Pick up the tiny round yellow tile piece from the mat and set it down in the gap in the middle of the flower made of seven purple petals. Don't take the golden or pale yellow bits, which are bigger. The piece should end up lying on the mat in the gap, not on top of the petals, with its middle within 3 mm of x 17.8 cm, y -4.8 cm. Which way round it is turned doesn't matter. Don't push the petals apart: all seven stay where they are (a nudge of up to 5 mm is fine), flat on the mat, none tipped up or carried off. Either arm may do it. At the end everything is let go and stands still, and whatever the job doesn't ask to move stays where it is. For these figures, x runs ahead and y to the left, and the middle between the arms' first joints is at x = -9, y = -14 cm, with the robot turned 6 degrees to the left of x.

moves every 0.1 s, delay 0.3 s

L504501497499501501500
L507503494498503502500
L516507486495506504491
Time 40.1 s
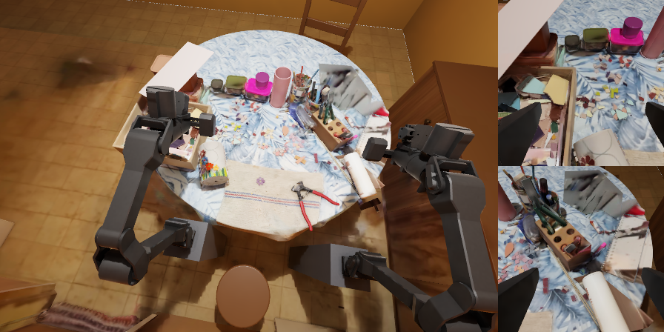C567 R603631327508563577599502489086 L456628348513562577599500484087

L522509480493508505491
L531514472490512507491
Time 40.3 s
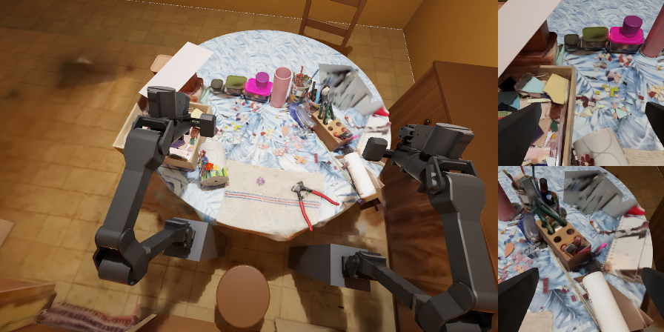C567 R603631327508563577599502489086 L456629347513563576599500483087

L535519468489514509492
L540526463487516511486
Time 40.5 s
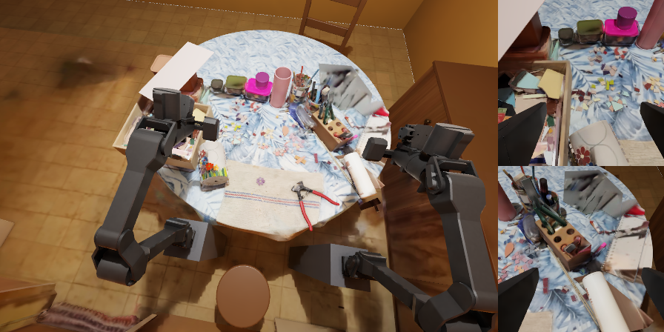C567 R603631327508563577599502489086 L460631344515567573598502479077

L542532461485517512491
L542538461484518512485
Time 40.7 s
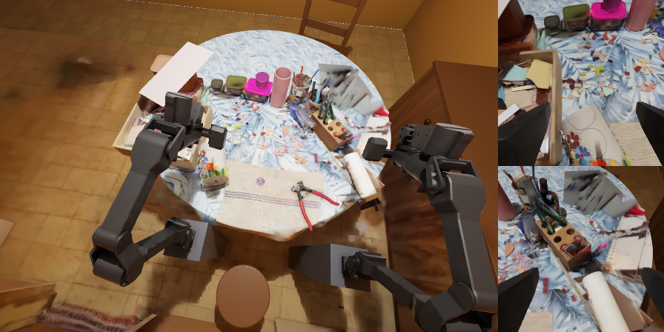C567 R603631327508563577599502489086 L466634338517572567595505470069

L540542463485518511492
L536547466485518511484
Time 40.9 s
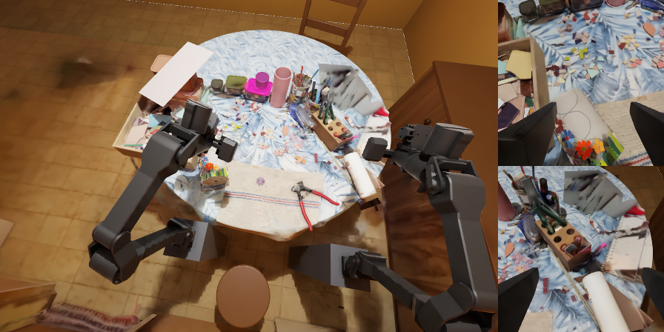C567 R603631327508563577599502489086 L474639331518580558590510458057

L533550468485518512493
L529554472485518512486
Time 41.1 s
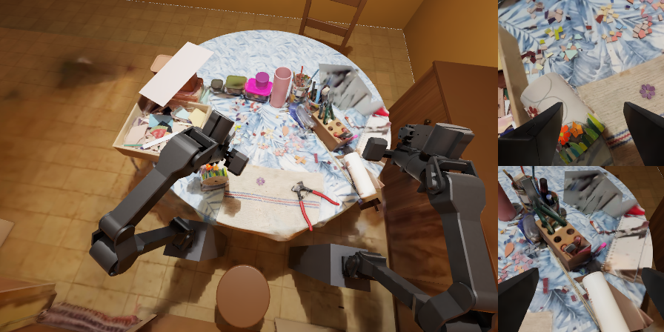C567 R603631327508563577599502489086 L481644325518585549585511449050

L527557474485518512495
L521556480486517511500
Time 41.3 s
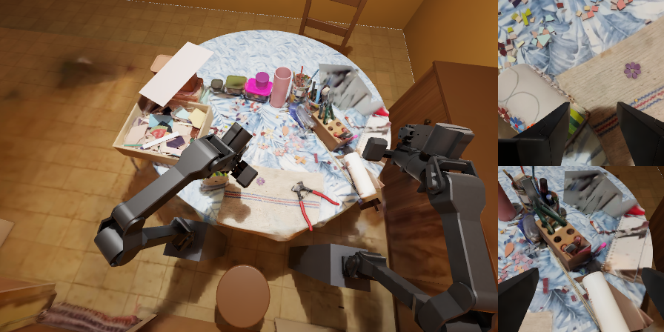C567 R603631327508563577599502489086 L490656316516592535575512435034

L517552483487516509500
L511543488489513508500
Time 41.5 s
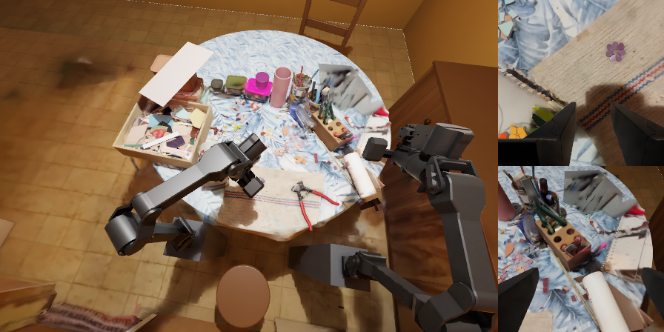C567 R603631327508563577599502489086 L495667311511597523565510425025

L509537491491510507500
L505525495494507504500
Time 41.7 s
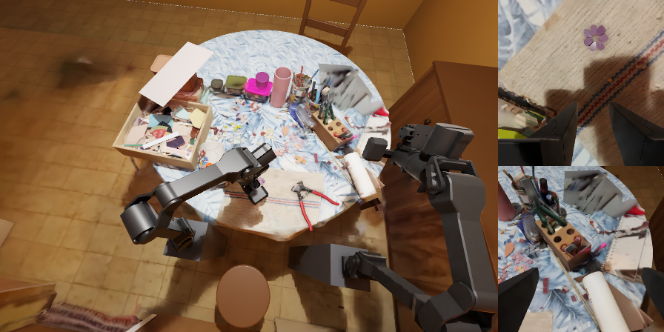C567 R603631327508563577599502489086 L499678307506599512556507417025

L504515497496505502500
L502507499498502501500
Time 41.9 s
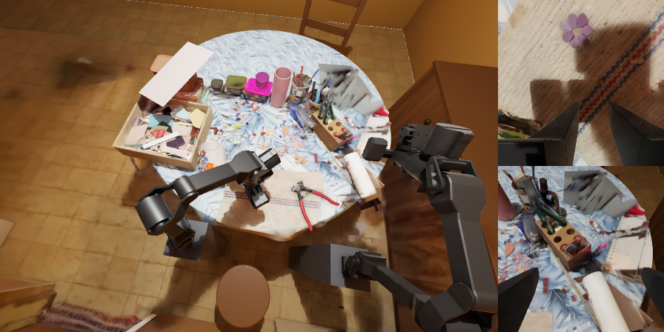C567 R603631327508563577599502489086 L502687304501600504548503412024

L501503500
hold
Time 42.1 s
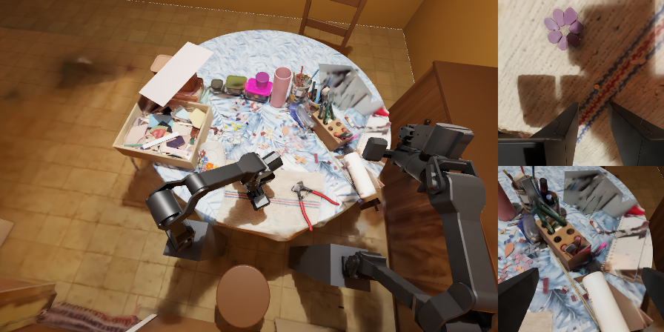C567 R603631327508563577599502489086 L502691304499600501544501410024

hold
L501501500500501500491
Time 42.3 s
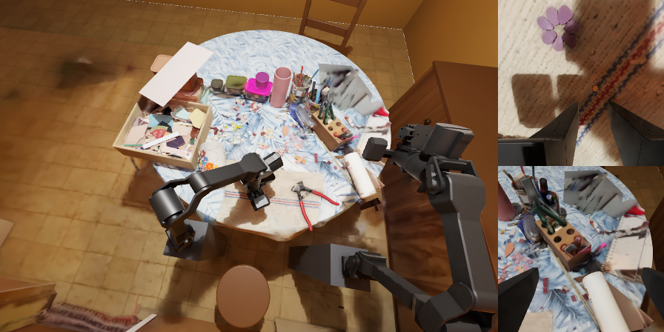C567 R603631327508563577599502489086 L502692303498600499543500410024

L501503500500500500491
L501504499
L501505499
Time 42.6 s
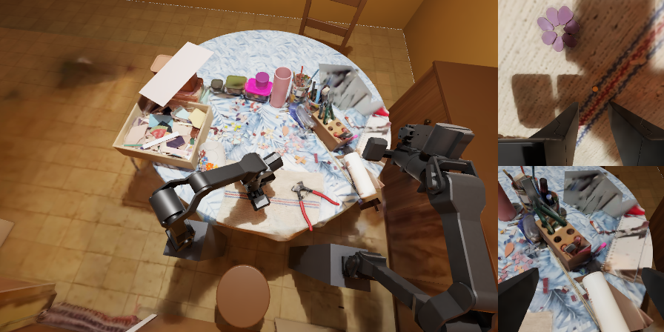C567 R603631327508563577599502489086 L503692303498600499543500410021

L501504499
L501505499
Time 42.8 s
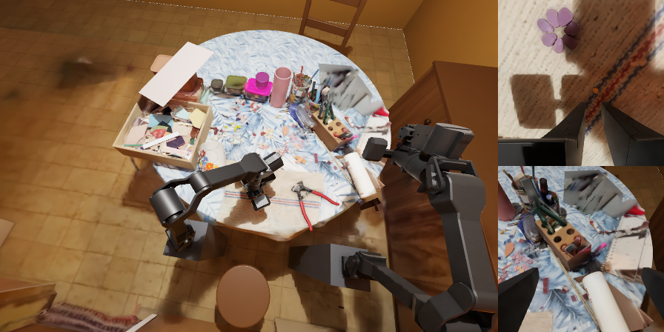C567 R603631327508563577599502489086 L503693304498600499543500410015

L501505499
L500505499
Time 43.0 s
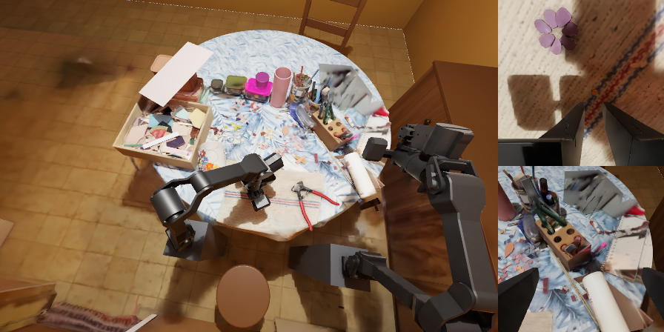C567 R603631327508563577599502489086 L503694303498600499543500410015

L500505499
L501504499
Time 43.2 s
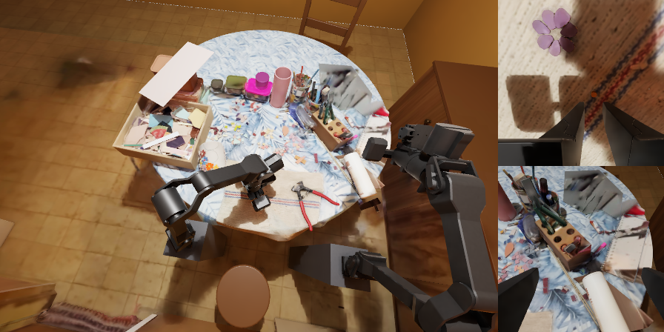C567 R603631327508563577599502489086 L503695303498600499543500410015

L501504500
L500504500
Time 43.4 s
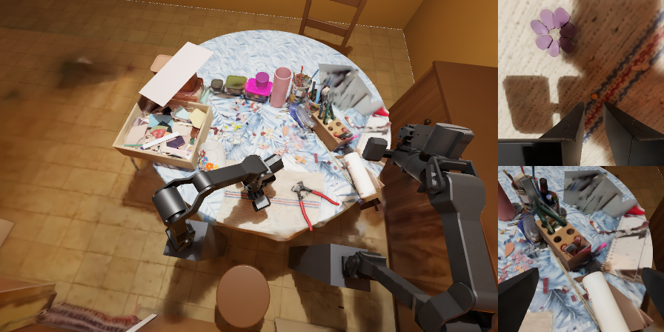C567 R603631327508563577599502489086 L503695303498600499543500410015

L500505499
L500506499
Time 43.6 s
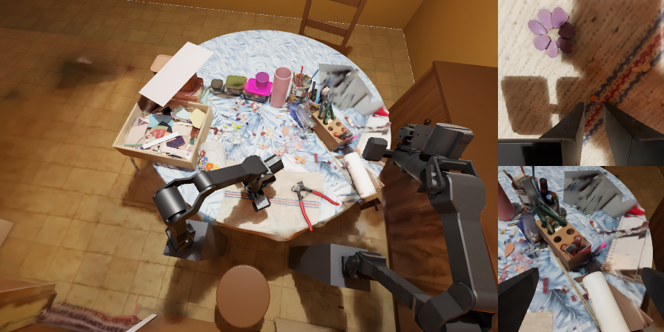C567 R603631327508563577599502489086 L504696303498600499543500410015

L500504500
L500503500
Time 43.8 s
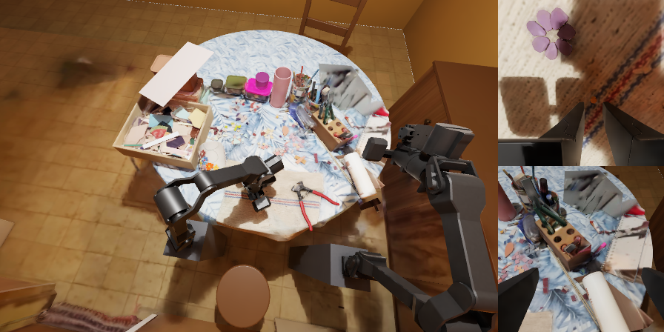C567 R603631327508563577599502489086 L504697303498600499543500410015

L500505499
L500506499
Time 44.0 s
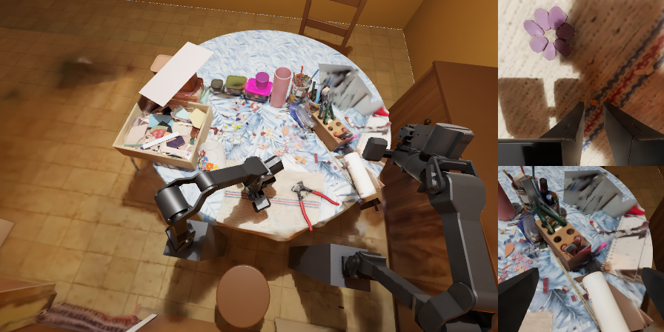C567 R603631327508563577599502489086 L504698303498600499543500410015

L500506500
L499504500
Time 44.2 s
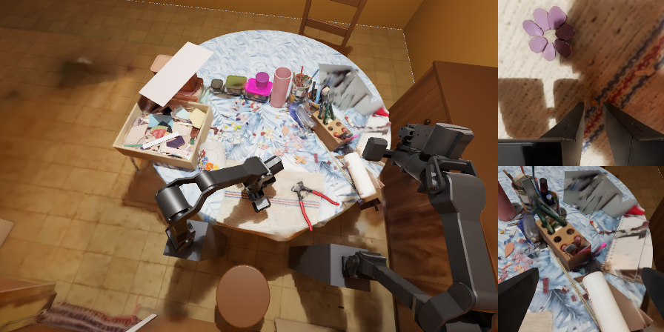C567 R603631327508563577599502489086 L504698303498600499543500410015

L500502500
L500502499
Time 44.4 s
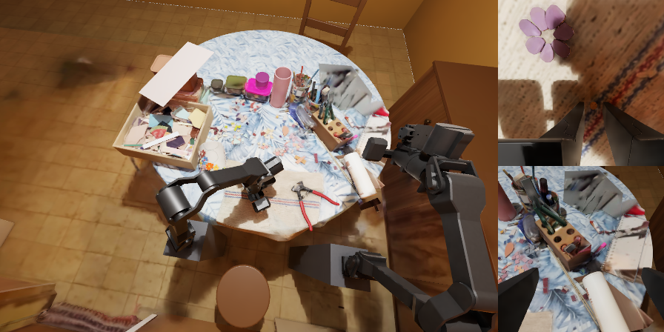C567 R603631327508563577599502489086 L504700303498600499543500410015

L500503499
L500503500
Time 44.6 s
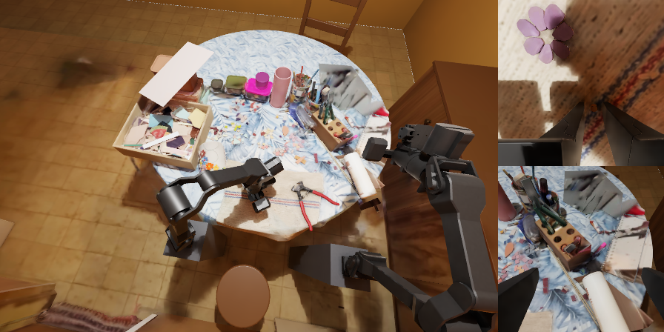C567 R603631327508563577599502489086 L504700303498600499543500410015

L499503500
L500500500
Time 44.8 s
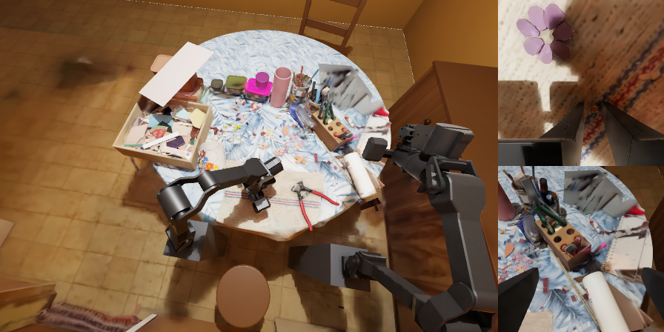C567 R603631327508563577599502489086 L504701303498600499543500410015

hold
hold
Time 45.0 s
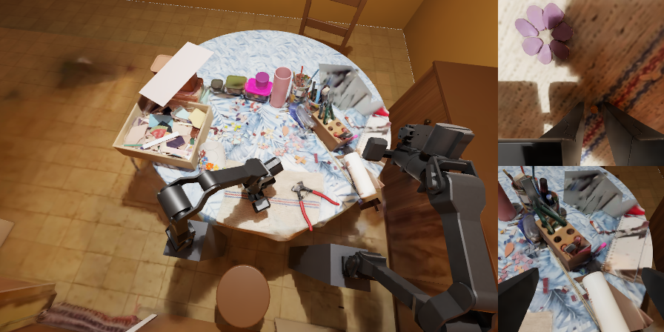C567 R603631327508563577599502489086 L504701303498600499543500410015

hold
hold
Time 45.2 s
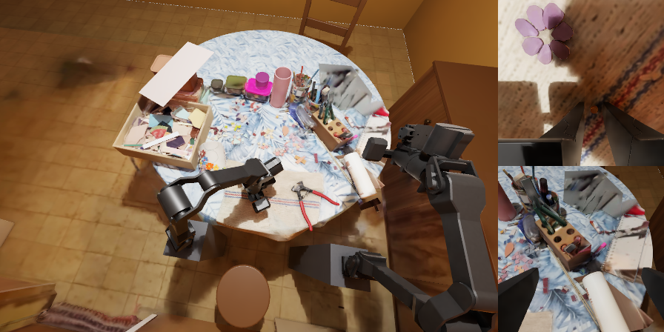C567 R603631327508563577599502489086 L504701303498600499543500410015

L500499501
L500498501
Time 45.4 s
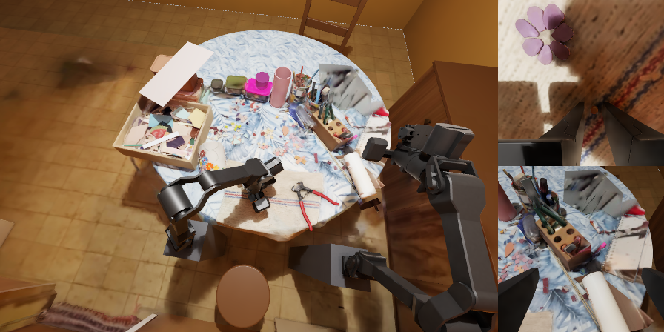C567 R603631327508563577599502489086 L504701303498600499543500410015

L499499500
L499499499
L499500499500500500491
L499500499500500500491
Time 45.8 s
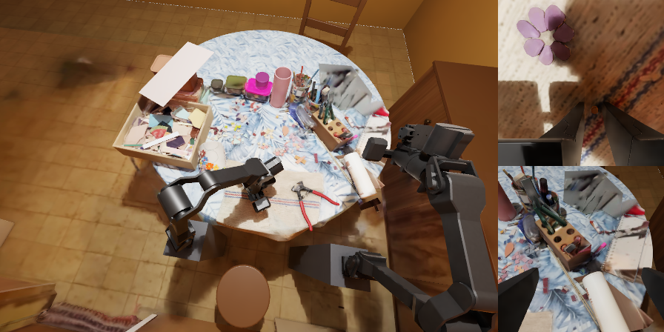C567 R603631327508563577599502489086 L504701303498600499543500410015

hold
hold
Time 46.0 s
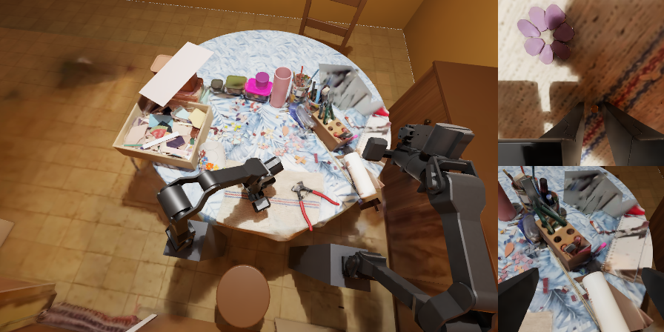C567 R603631327508563577599502489086 L504700303498600499543500410010

hold
hold
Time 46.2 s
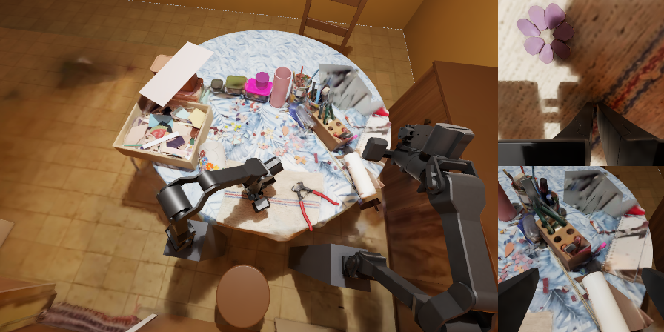C567 R603631327508563577599502489086 L504700303498600499543500410003

L501492502
L502483503
L510480515
L516484524
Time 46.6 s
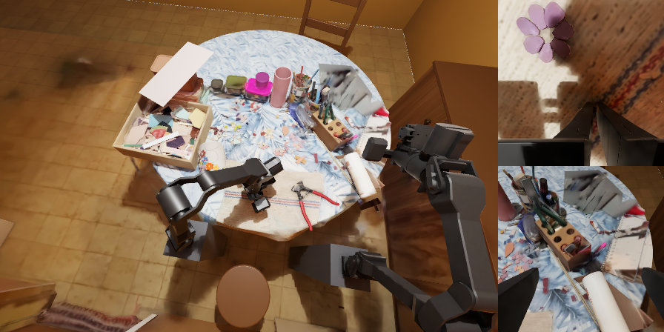C567 R603631327508563577599502489086 L504700303498600499543500410003

L517494525
L513503520
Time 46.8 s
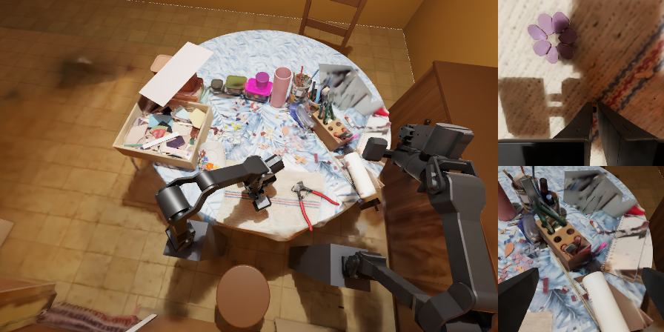C567 R603631327508563577599502489086 L505696304498600499543500410003

L506505511
L503501504
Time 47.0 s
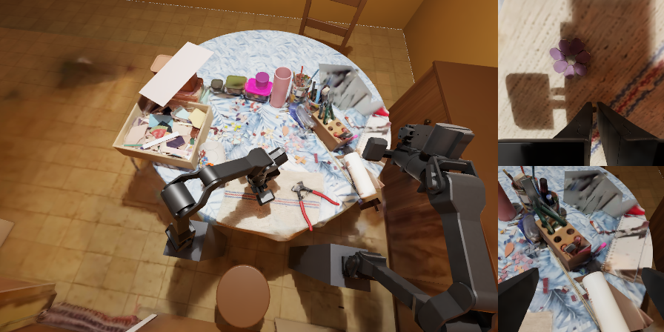C567 R603631327508563577599502489086 L508694309498600499543500410003

hold
hold
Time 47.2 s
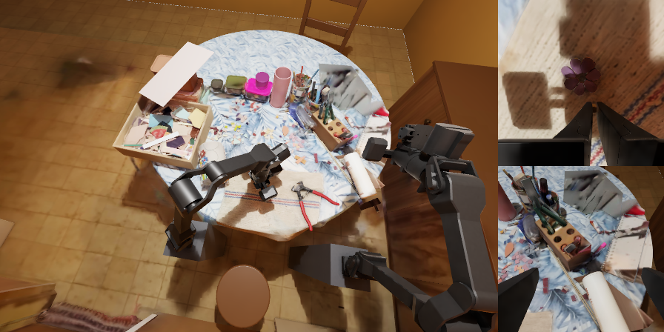C567 R603631327508563577599502489086 L510695313498600499543500410003

hold
hold
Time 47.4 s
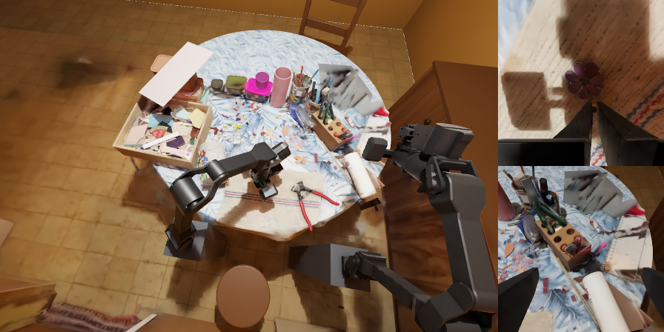C567 R603631327508563577599502489086 L510695313498600499543500410003

L502501503
L504502505
L505505506
L506506507
L505506506
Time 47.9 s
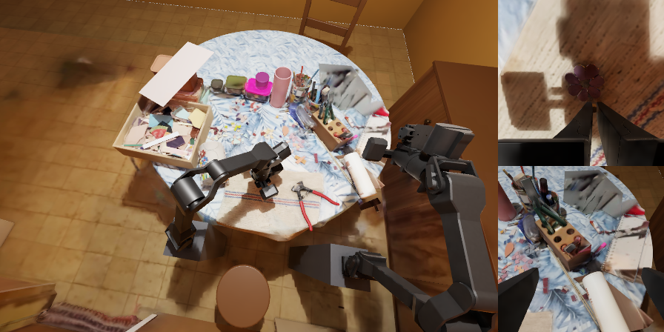C567 R603631327508563577599502489086 L511695314498600499543500410003

L503506505
L502506502
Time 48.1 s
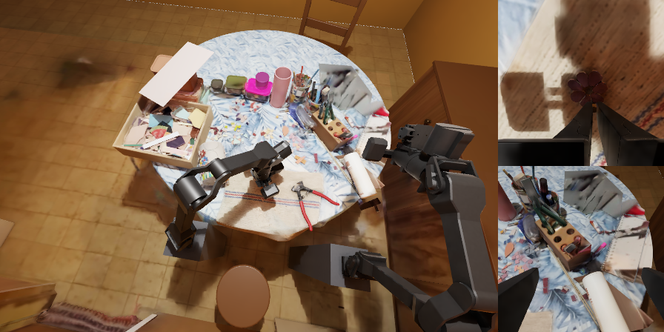C567 R603631327508563577599502489086 L512696315498600499543500410003

L501505501
L500503500
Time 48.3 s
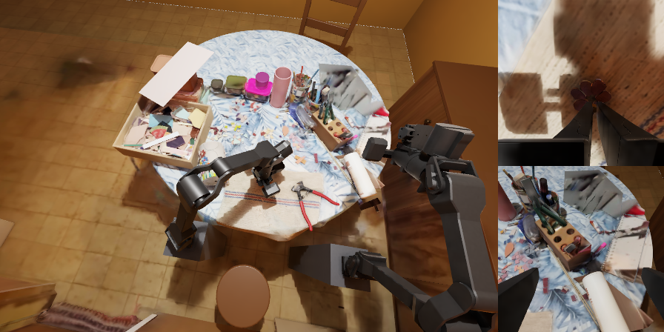C567 R603631327508563577599502489086 L513697316498600499543500410003

L499502499
hold
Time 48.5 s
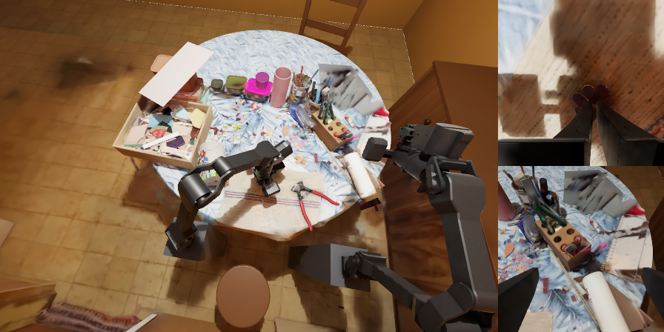C567 R603631327508563577599502489086 L513698317498600499543500410003

hold
hold
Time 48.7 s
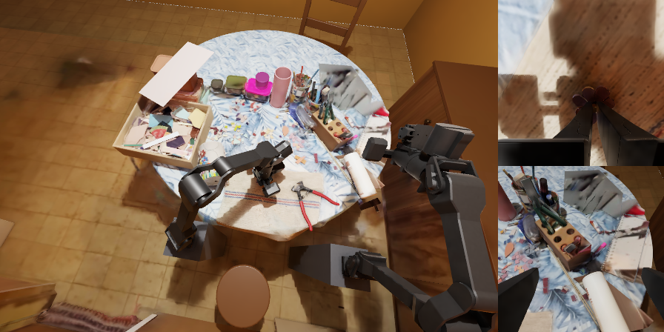C567 R603631327508563577599502489086 L513699317498600499543500410003

hold
L500501500500500500507
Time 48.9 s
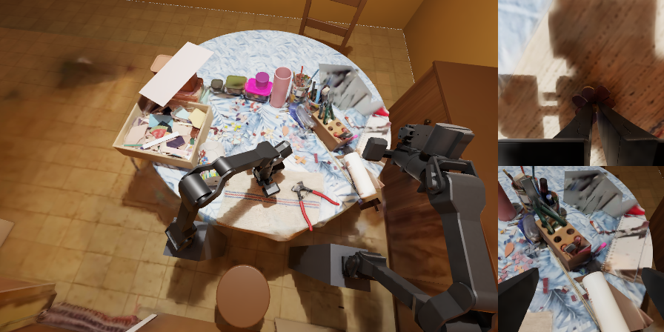C567 R603631327508563577599502489086 L513699317498600499543500410003

L500500500500500500507
hold
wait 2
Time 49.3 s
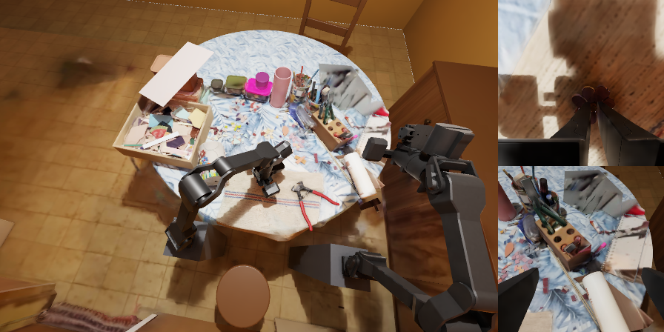C567 R603631327508563577599502489086 L513699317498600499543500410008

hold
L500496500
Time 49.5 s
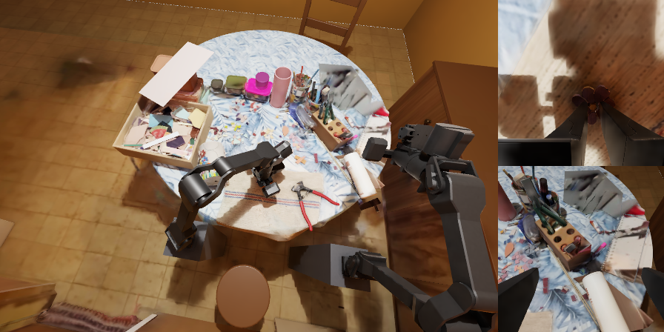C567 R603631327508563577599502489086 L513699317498600499543500410010

L500492500
L501479501500500500516
L501469500500500500516
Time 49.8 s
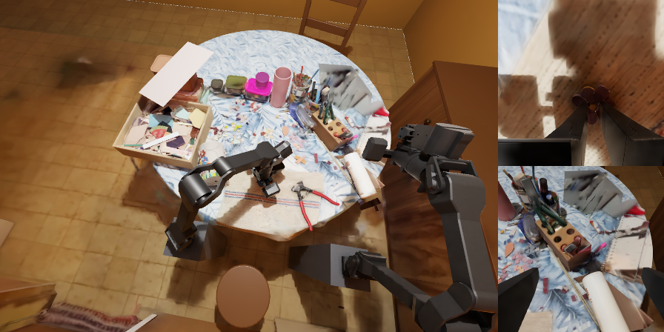C567 R603631327508563577599502489086 L513699317498600499543500410010

L501468501501500499507
L500474500
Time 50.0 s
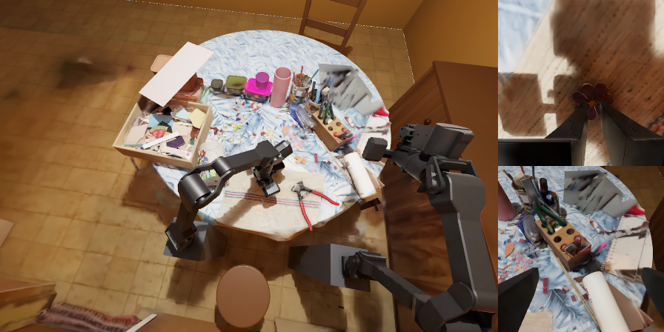C567 R603631327508563577599502489086 L513697317498600499543500410015

L500487501
L500495500
